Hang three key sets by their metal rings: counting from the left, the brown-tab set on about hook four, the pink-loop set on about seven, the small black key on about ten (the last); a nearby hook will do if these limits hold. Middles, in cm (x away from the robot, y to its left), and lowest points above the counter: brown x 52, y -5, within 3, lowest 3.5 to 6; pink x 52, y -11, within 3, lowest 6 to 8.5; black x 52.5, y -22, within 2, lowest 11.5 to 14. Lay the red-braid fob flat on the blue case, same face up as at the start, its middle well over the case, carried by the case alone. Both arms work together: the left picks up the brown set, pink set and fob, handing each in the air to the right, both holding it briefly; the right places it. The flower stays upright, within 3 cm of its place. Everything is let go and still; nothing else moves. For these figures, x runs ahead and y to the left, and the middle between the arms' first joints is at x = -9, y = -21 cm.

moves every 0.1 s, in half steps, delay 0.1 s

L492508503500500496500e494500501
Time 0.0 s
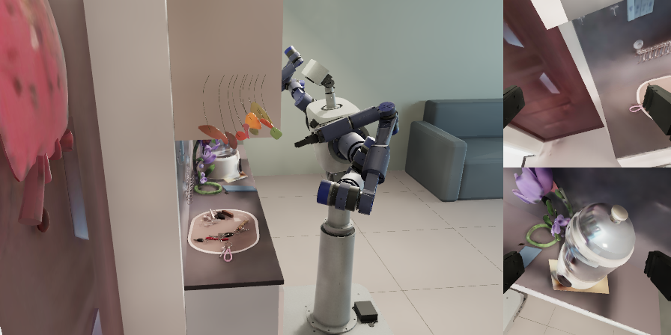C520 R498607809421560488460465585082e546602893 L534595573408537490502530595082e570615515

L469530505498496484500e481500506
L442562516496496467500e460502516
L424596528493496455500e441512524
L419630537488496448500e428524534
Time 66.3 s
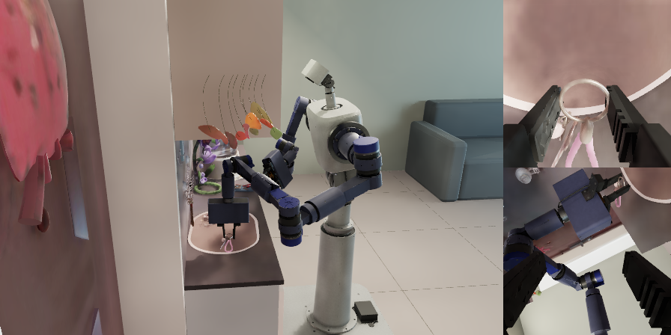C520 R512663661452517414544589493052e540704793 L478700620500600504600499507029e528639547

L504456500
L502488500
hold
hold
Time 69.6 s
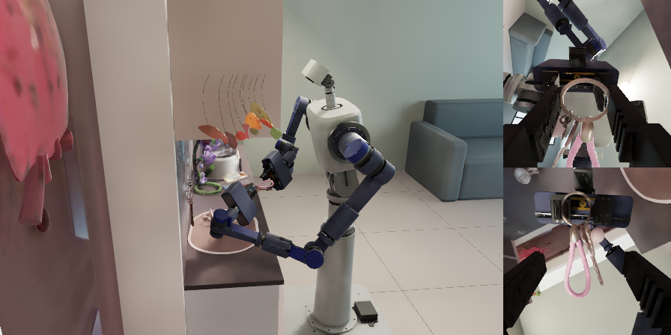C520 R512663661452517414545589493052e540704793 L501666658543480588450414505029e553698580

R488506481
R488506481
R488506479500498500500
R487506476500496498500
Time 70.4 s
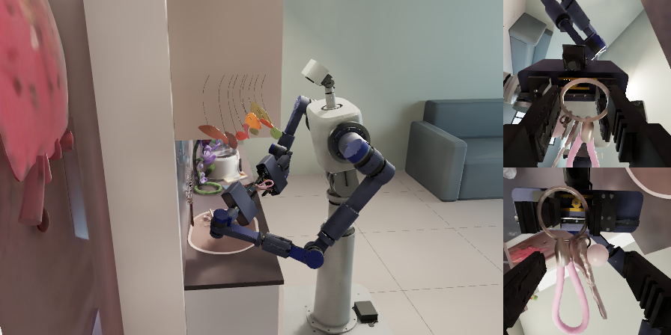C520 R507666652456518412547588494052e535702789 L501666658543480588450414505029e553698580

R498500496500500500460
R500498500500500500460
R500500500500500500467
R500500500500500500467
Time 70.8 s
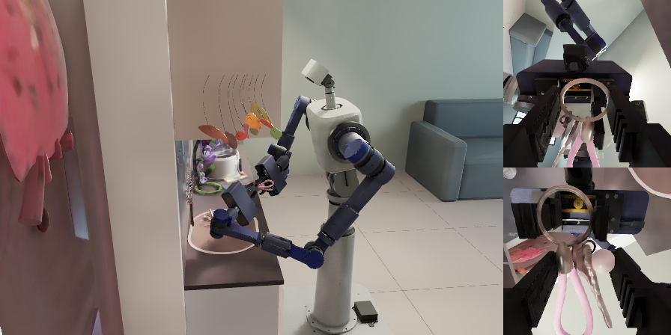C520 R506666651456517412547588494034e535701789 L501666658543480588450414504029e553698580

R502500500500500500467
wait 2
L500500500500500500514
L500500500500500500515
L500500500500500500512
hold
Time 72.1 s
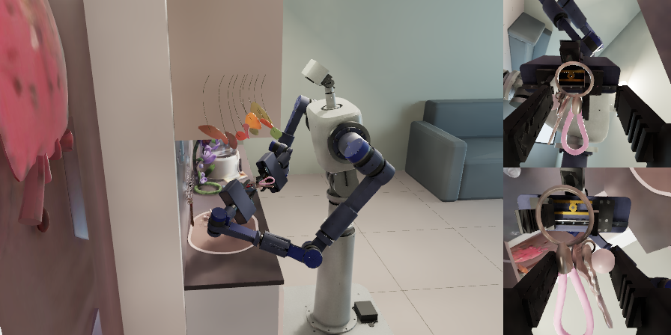C520 R507662653456518412547588494033e534701788 L499661652543479588450414504042e551696577

R510458521 L490460445
R510458521 L488460444
R505476511 L493478469
R502492502 L499494492
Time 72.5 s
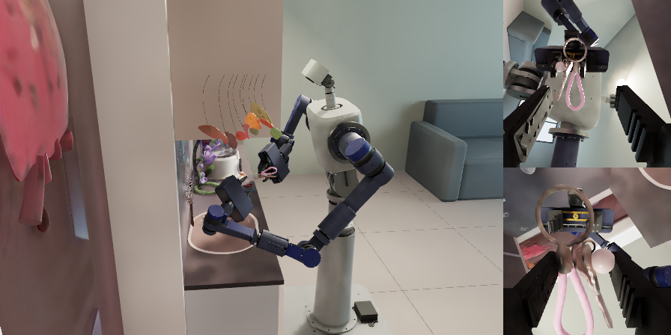C520 R509654657456518412547588494033e532699786 L496653641543479588450414504042e548692572

hold
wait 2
R494502499502500504490e498500502
R482508498507502511490e496498500
R464518496514506520490e495496493
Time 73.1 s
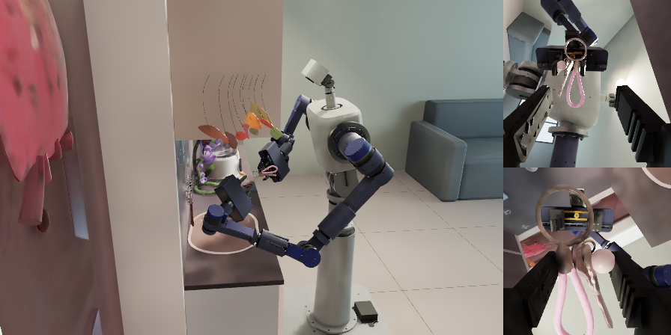C520 R509653657455517412545589495033e531699786 L496652641543479588450413504042e548691571

R446524494521510528490e493492489
R434528495528512535490e490490485
R424530496536512542490e488488483
R416532499541514547490e486486480
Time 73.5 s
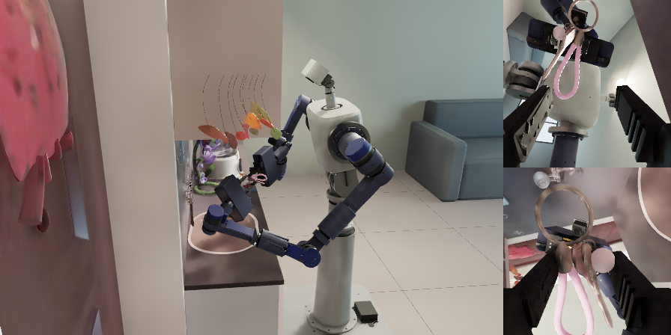C520 R498658657446520418527596506033e530698784 L496652641543479588450414504042e548691571

R409532504547514547490e486486480
R409530508551514550490e486484478
R408526512553514550490e486484478
R410522516557514549490e484482478
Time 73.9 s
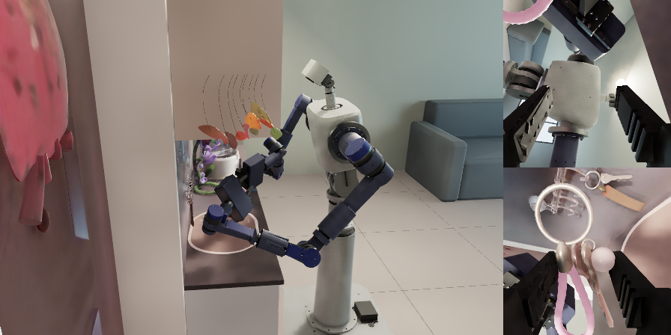C520 R477666658428524435489589544033e527694779 L496652641543479588450414504042e548691571

R415516521557514545490e484482478
R421510522556514540490e486482478
R429506522552512536490e488484481
R439502521549510532490e490486483
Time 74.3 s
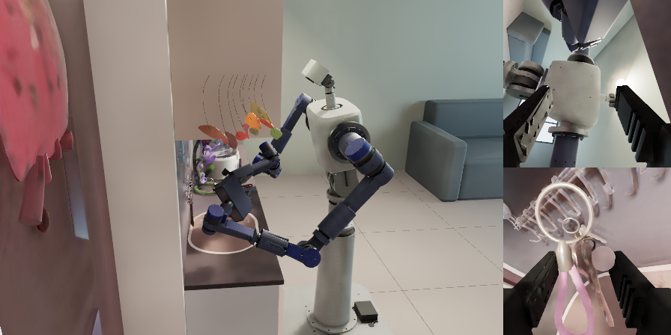C520 R459669662415523453471555578033e524691775 L496652641543479588450414504042e548691571

R449500521543510527490e492488485
R460496518536510522490e493490487
R470498513527506515490e495492491
R483498506515504508490e496496496
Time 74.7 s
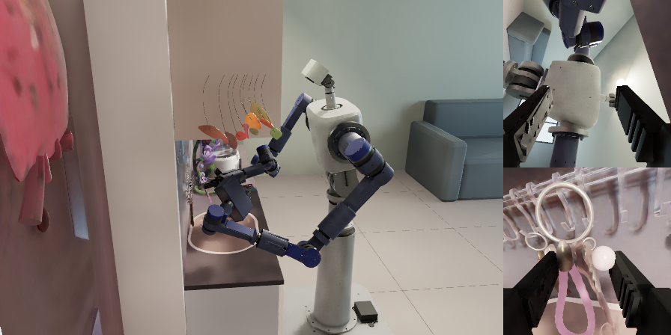C520 R449669666408519465470523592033e522688772 L496652641543479588450414504042e548691571

R494500503e498498498
hold
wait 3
R490506497
R480512496
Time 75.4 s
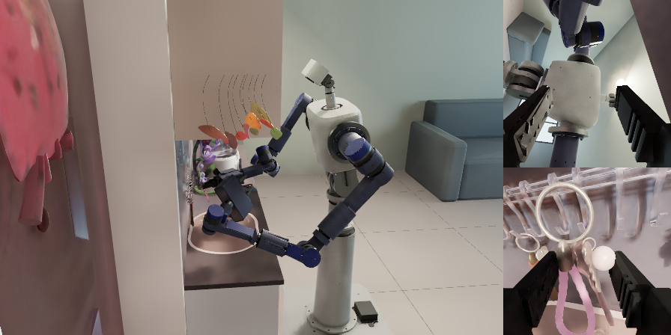C520 R447669667407518467470518594033e522688771 L496652641543479588450414504042e548691571

R478512496
R484510498
R484508498
R484508496
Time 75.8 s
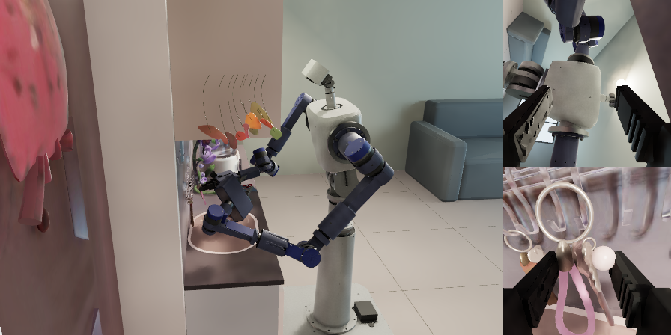C520 R444671665407518467470518594033e521687771 L496652641543479588450414504042e548691571

R484508496
R486506496
R486506498
R488506499
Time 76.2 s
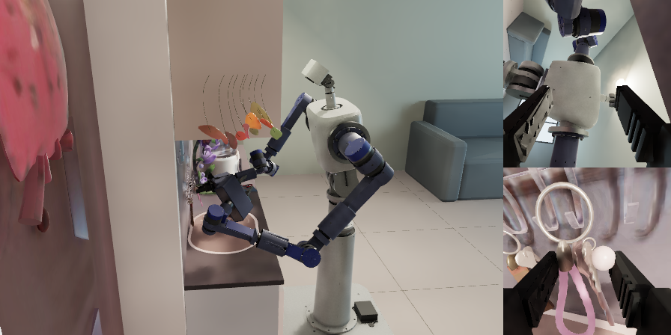C520 R441673665407518467470517594033e520687771 L496652641543479588450414504042e548691571

R490506499
R492508499
R494508499
R494508499
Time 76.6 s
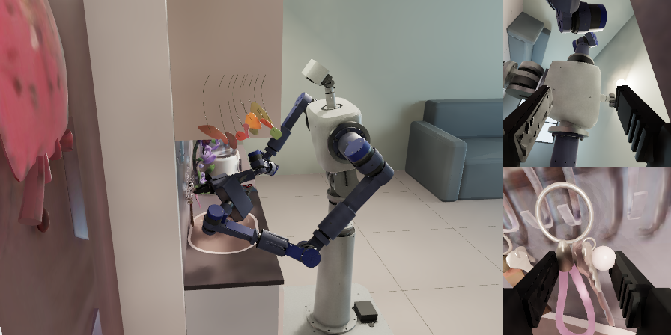C520 R439674665407518467470518594033e520686771 L496652641543479588450414504042e548691571

R494506499
R496504500
R496504500
R496506500
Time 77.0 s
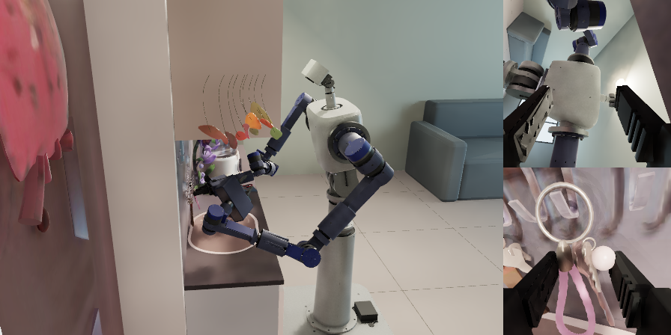C520 R438676664407518467470518594033e520686771 L496653641543479588450414504042e548691571

R498506502
R498504502
R498504500
R498504500
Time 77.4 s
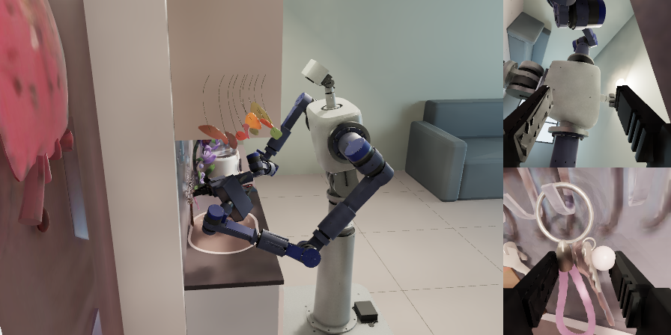C520 R437677664407518467470518594033e520686771 L496653641543479588450414504042e548691571

R498504500
R498504500
R498504500
R498504500
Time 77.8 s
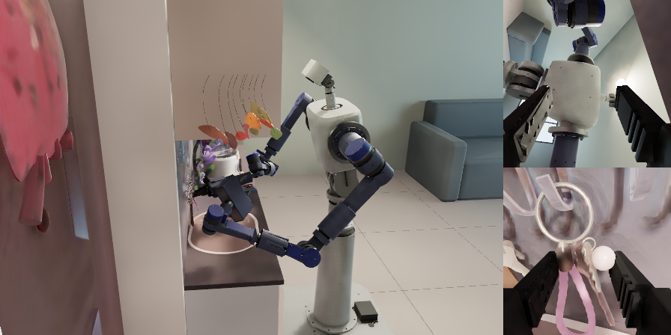C520 R437677664407518467470518594033e520686771 L496653641543479588450414504042e548691571

R500504500
R500504500
R498506500
R498506500
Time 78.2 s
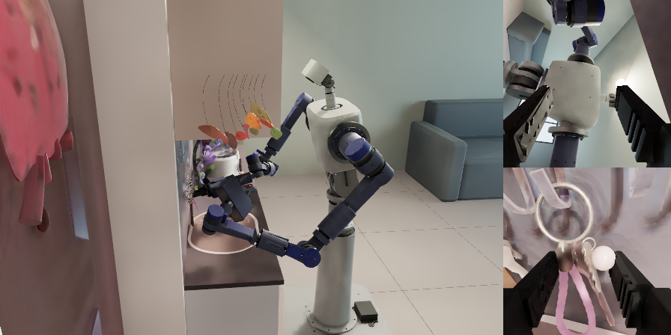C520 R437678664407518467470518594033e520686772 L496653641543479588450414504042e548691571

hold
hold
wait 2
R502500500500500500515
R502500500500500500515
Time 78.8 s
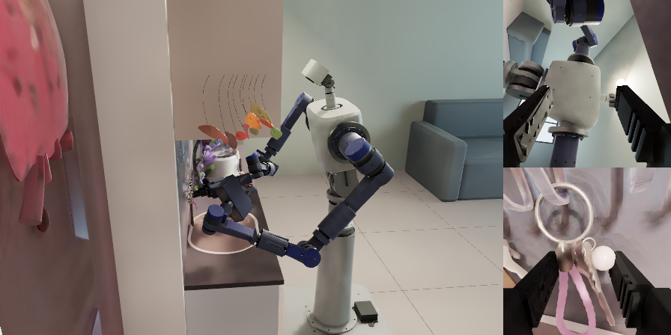C520 R436678664407517467470518594033e520686772 L496653641543479588450414504042e548691571

R500500500500498500513
hold
hold
hold
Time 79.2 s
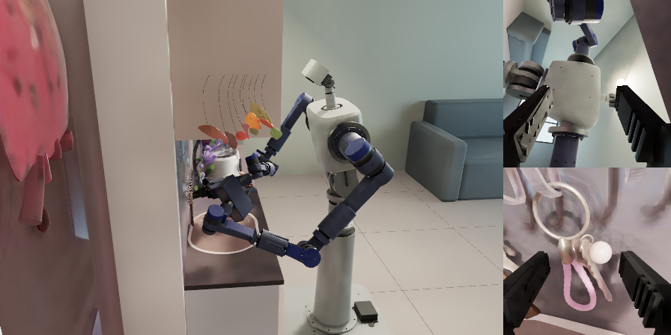C520 R436679665407518467470518594047e520687772 L496653641543479588450414504042e548691571

R528478503
R554460506
R564454505
R566454505
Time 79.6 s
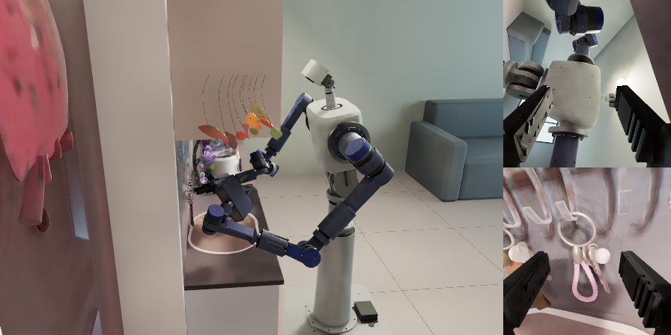C520 R443673666407517467470517594047e521687772 L496653641543479588450414504042e548691571

R538474502
R510492499
hold
hold
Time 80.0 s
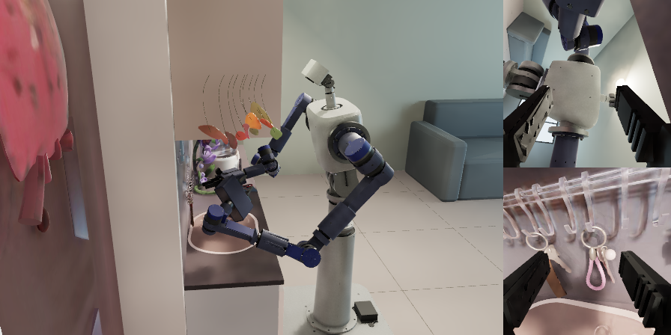C520 R450668666407517466469518593047e522688771 L496653641543479588450414504042e548691571

hold
hold
hold
hold
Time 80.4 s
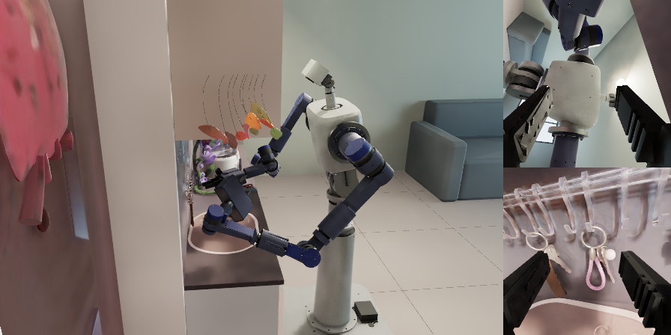C520 R450668666407517466469518593047e522688771 L496653641543479588450414504042e548691571

hold
hold
hold
hold
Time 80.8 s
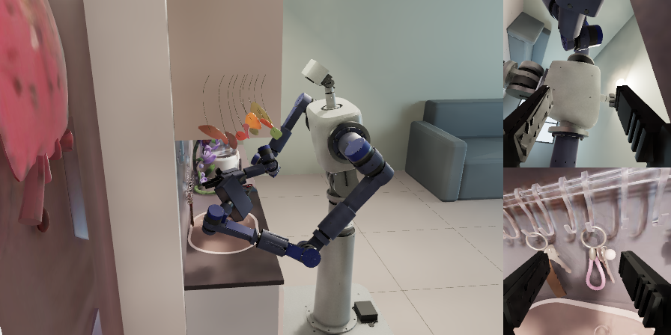C520 R450668666407517466469518593047e522688771 L496653641543479588450414504042e548691571

hold
hold
hold
hold
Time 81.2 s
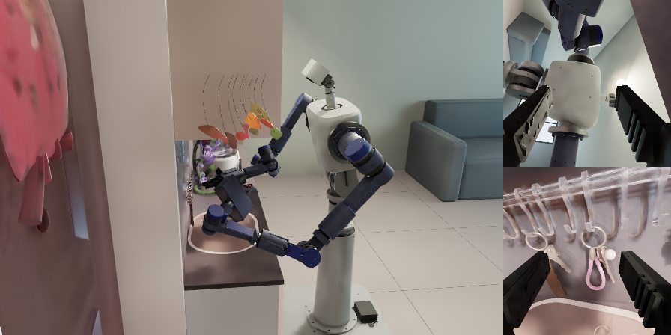C520 R450668666407517466469518593047e522688771 L496653641543479588450414504042e548691571

done
